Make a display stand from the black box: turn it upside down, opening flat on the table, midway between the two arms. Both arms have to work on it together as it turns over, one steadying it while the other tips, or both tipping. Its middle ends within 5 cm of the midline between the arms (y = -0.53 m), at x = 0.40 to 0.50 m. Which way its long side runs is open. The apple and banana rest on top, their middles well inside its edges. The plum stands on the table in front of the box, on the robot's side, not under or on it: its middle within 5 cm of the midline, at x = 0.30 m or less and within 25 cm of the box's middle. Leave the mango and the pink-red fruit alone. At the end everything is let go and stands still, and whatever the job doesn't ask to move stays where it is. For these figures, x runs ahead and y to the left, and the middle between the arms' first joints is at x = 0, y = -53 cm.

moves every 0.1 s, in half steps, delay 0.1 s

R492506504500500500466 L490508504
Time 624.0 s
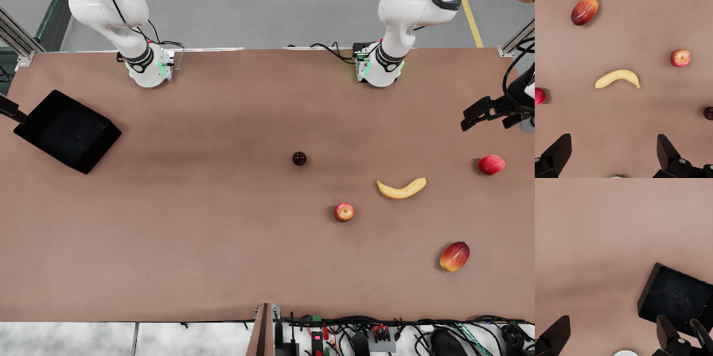C571 R349631332499600507401498513090e361587442 L623635328504600502400504495090e626586443

R482512510502500500466 L482516506
R456532524504502500467 L456538514
R430550539506504498483 L432556522
R398572559510506498500 L400580537
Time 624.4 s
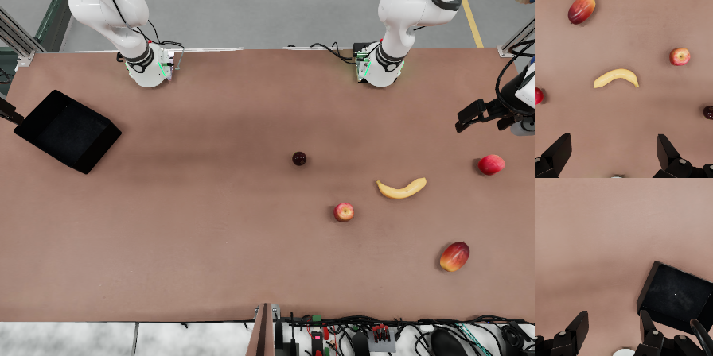C571 R347634333499600509401498514057e361587442 L620638328504600503400504496090e625586444

R379584575514508496500 L380594551
R369592587516510496500 L368604563496498502500
R367594593518510494500 L367608569496498504500
R367594593520510494500 L371608571496496506500
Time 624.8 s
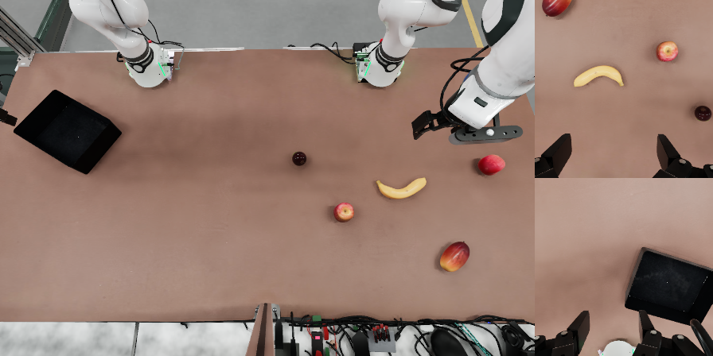C571 R329647342503598518402500521056e358587443 L601653332505600503400505497090e623585447

R367594591524512494500 L373608569496496506500
R367596585526512492500 L374608567496496506500
R365598579528514492500 L372606565496496506500
R363600577530514490500 L372606563496496504500
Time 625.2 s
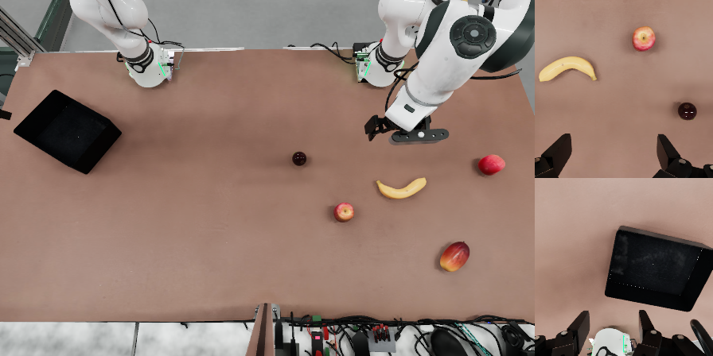C571 R309661356510595529405501530056e354588441 L581671340503600502400503497090e621585450

R363600579532514488500 L370606559496496504500
R363596579532514488500 L368608553498496506500
R361588577532514486500 L366612547500498506500
R361584573530512486500 L368620543
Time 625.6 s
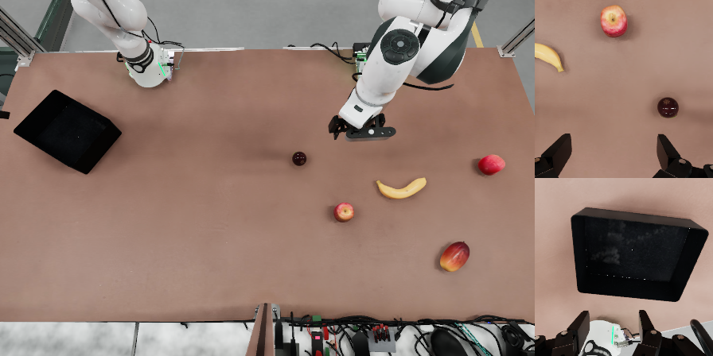C571 R291676367519590539408502539056e347591433 L563686349503600500400503496090e618585450

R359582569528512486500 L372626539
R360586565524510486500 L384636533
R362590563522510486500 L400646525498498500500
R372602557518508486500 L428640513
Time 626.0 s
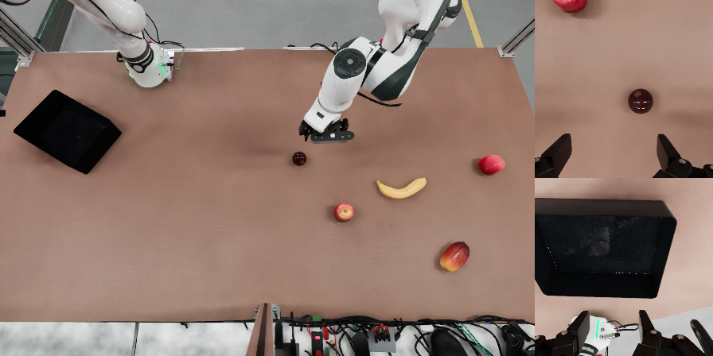C571 R268693381529582549412502548056e334603420 L541707357500600501400500496090e612588440

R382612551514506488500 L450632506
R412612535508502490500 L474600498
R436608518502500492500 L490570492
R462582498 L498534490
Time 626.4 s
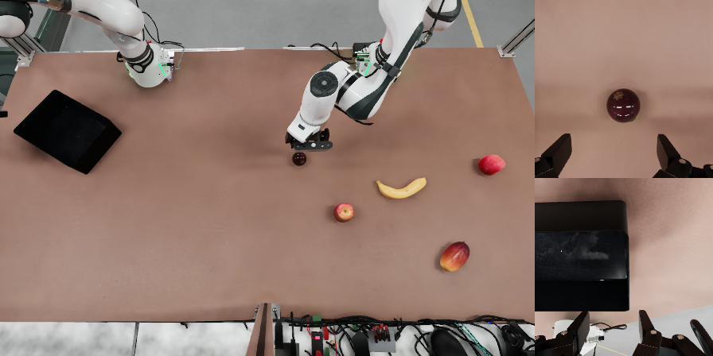C571 R252711392534576555414501551056e321617413 L533727360499600502400499496090e606593429

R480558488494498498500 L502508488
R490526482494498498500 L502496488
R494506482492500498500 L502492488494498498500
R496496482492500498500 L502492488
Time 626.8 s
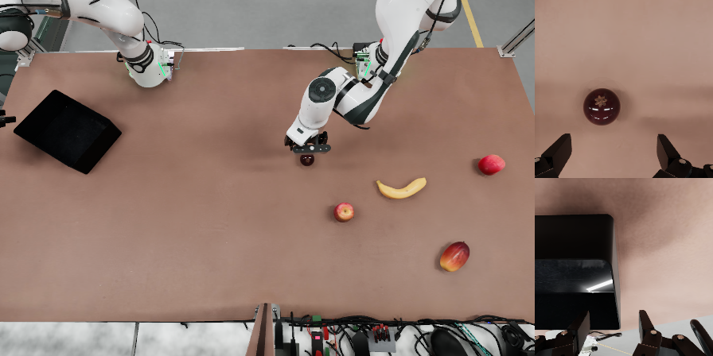C571 R248721393534575557414501551056e317624410 L533730360499600502400499496090e605595427

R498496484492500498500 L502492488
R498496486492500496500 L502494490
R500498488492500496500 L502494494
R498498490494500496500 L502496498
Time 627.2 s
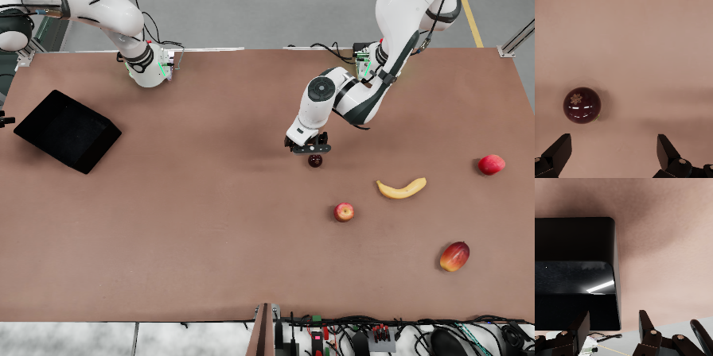C571 R248721392534576556414502551056e317624410 L533730359500600500400500495090e605595427

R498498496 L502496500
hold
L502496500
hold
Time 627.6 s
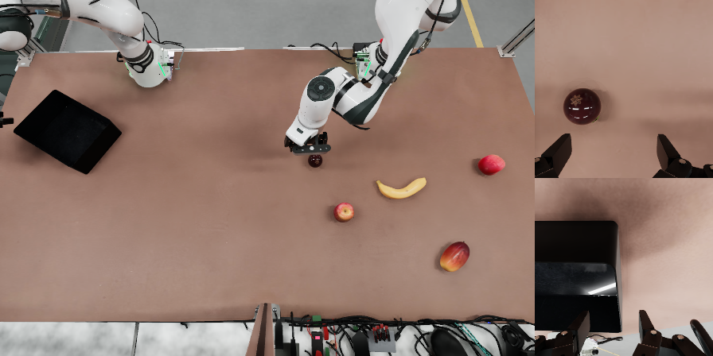C571 R248720391535577554414504550056e317624411 L533730359500600500400500495090e605595427

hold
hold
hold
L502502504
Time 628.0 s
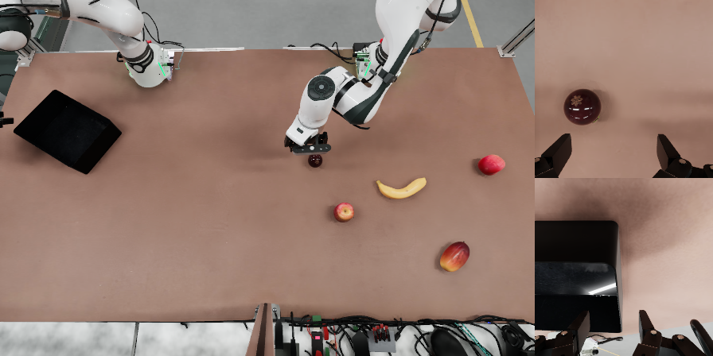C571 R248721391535577554414504550056e317624411 L533729358500600500400500495090e605595427

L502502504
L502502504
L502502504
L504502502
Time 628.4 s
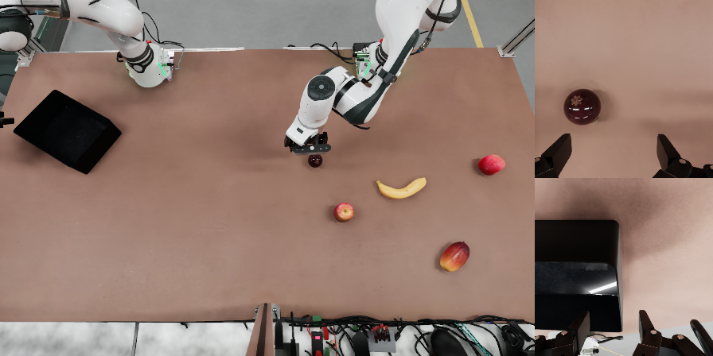C571 R248721391535576554414504550056e317624410 L533729359500600500400500495090e605595427

R500506500 L512502500
R502512500 L518502498
R504530502 L540504494
R506548502 L558504490
R506564506 L570516485
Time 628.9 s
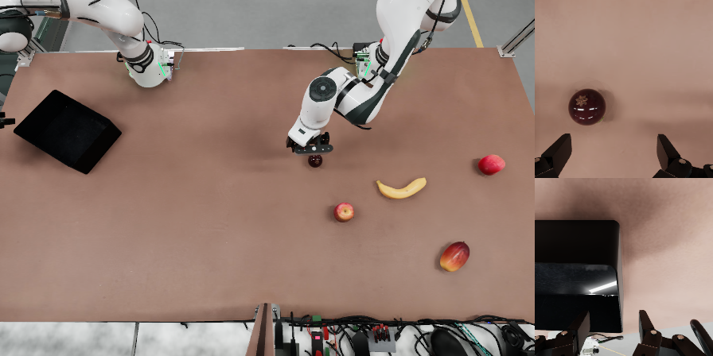C571 R249722391536576555414505550056e316625410 L535730358501600500400501494090e606595427

R508576508 L576526483
R510576512 L560548488500506504500
R512570514 L540566492500506504500
R512554512 L518578496500506504500
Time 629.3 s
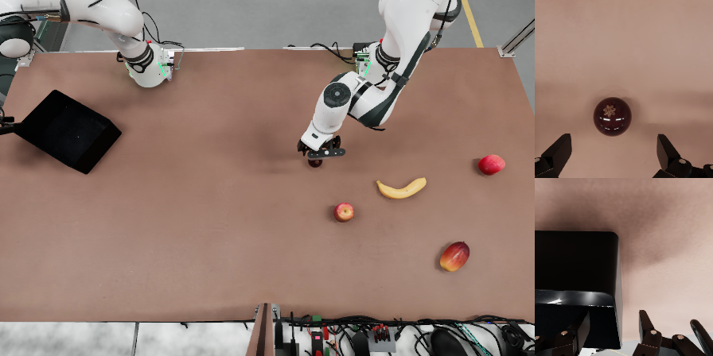C571 R249732392536575555413505550056e315628409 L546734356501600500400501492090e608594427

R510538508498502504500 L502592496502506504500
R508522504498502506500 L492592494502506504500
R506512502496502506500 L488590490
R506508502496504506500 L486574490
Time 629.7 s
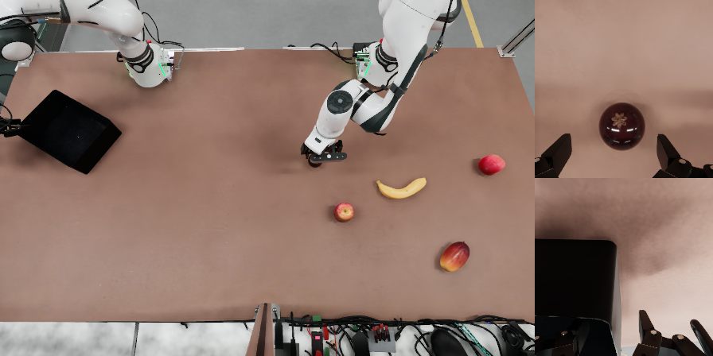C571 R249737393536575556413505549056e314630408 L549744357501600499400501495090e607597423

R508506502498504504500 L484558490
R508504504498504504500 L484538486
R508504504498504504500 L484524484
R510504504 L484516484
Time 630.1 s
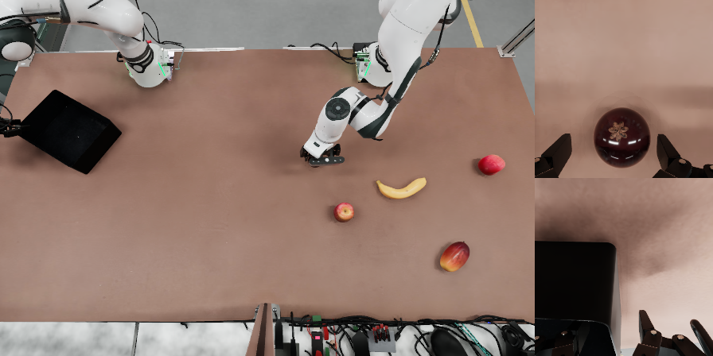C571 R249738393536575555413505550056e314630408 L549751358501600500400501496090e605600418

R512500504 L486514484
R512496504 L486514486
R508492502 L488516488
R506494500 L490514492
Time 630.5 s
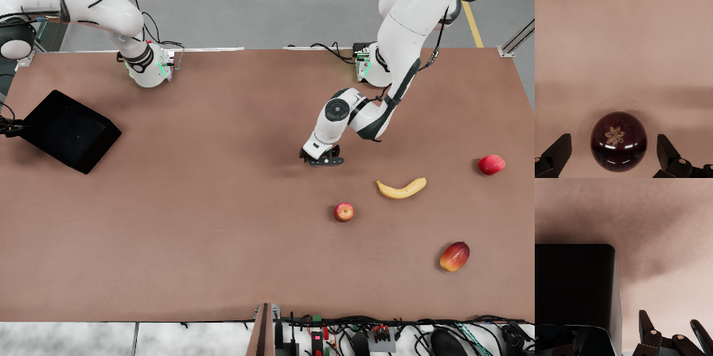C571 R250739393536576554414504551056e315629408 L548751357500600500400500496090e605601418

R502496498 L494510496
L498504498
hold
R498504500 L502494502
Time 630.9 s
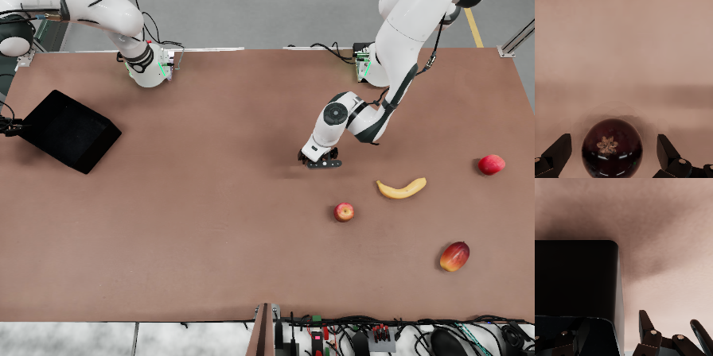C571 R251738393536577553414504551056e315627409 L547754356500600500400500495090e604602416

R496504502 L502494502
R496504502 L502494502
R496502502 L502494502
R496502502 L502494502
R496502502 L502494502
R496502502 L502494502
R496502502 L502494502
R496502502 L504494502500500498460
R496502502 L504494502500500498460
R496502502 L504496504500500498460
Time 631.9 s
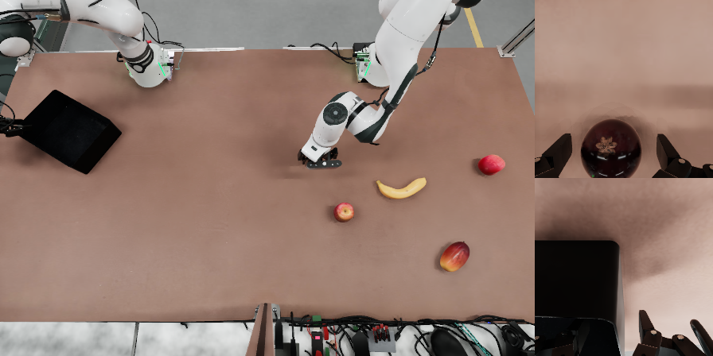C571 R251738393536576554414504551056e316627409 L547753355500600500400500495081e604602416

R496502500 L504496504502500498460
R496500500 L506486506502500498460
R496500498 L506474506502498498460
R496500498 L492438516502498500460
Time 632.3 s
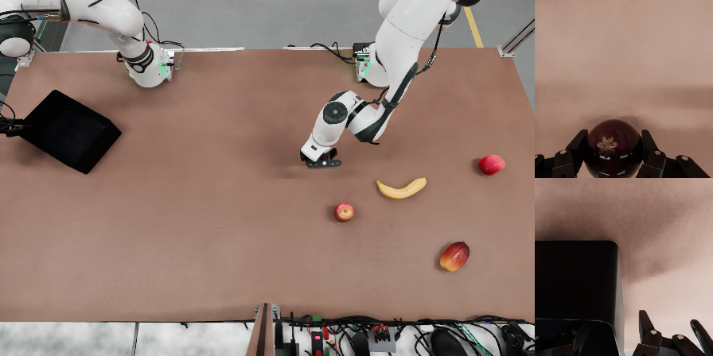C571 R251738393536576554414504551056e315628409 L547752355500600500400500495059e604601417

R496498498 L480406528
R496498498 L437410570
R496498498 L401424611
L373458643
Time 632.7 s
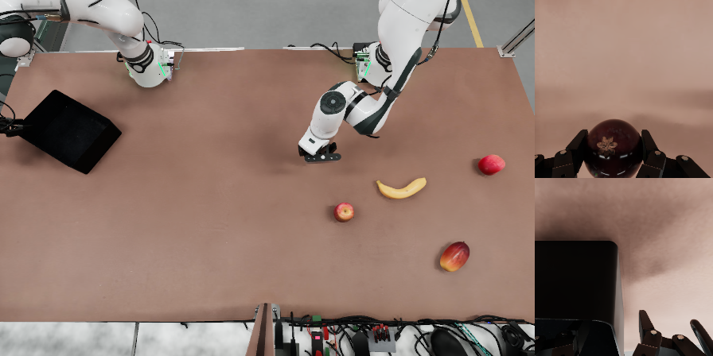C571 R251738393536576554414504551056e315628409 L542742358501600498400501495059e605597423

L361484657506500502490
L359500655506498502490
L363506647506498502490
L363508637
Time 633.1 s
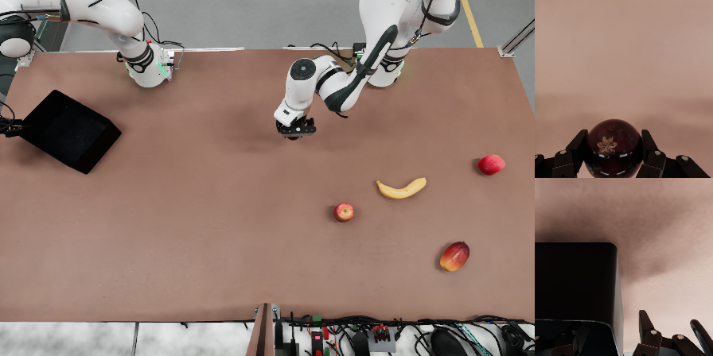C571 R250738393535577554414504551056e315628409 L522737381501600498400501495059e600595431

L359510629
L371540607
L383570589
L416592555506500500490
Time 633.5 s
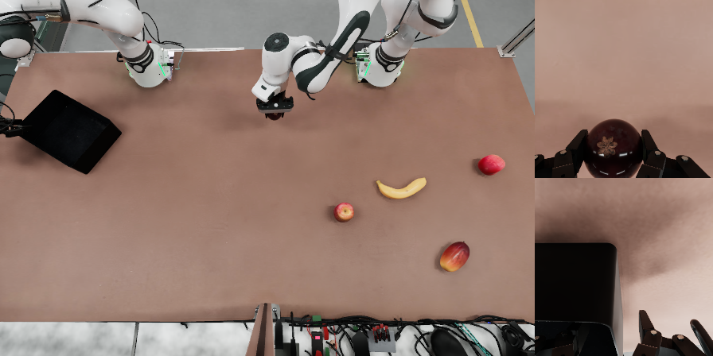C571 R250738393535577554414504551056e315628408 L505736400500600497400500495059e594596435

L444602524508500500490
L462592500506500502490
L472576490
L476550490
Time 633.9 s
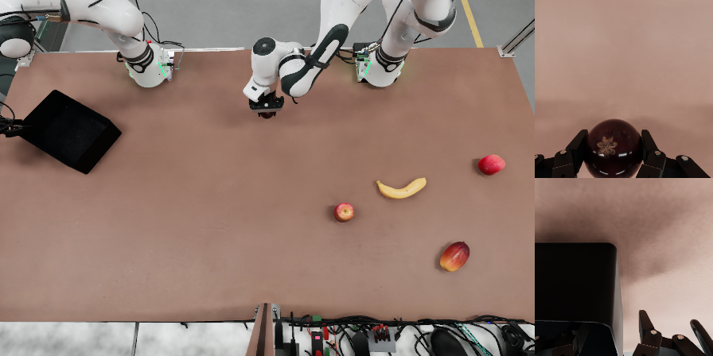C571 R250738393535577554414504551056e315628408 L498746409502600499400502496059e585602431

L476530494
L476518498
L476512498
L478514498
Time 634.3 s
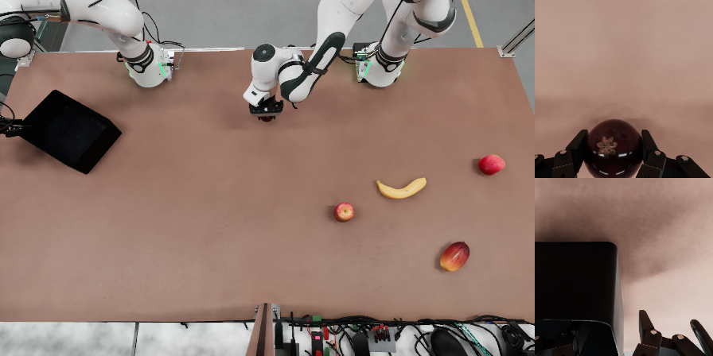C571 R250738393536576554414504551056e315628408 L497751407501600499400501495059e582605429

L482516500
L486516500
L492512500
L496506500
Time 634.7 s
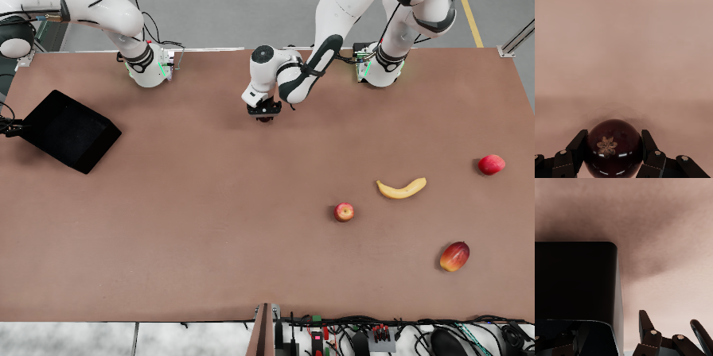C571 R250738393536576554414504551056e315628408 L495752407500600500400500495059e581606428

hold
hold
hold
hold
R500500500500498500460 L502498500500500500520
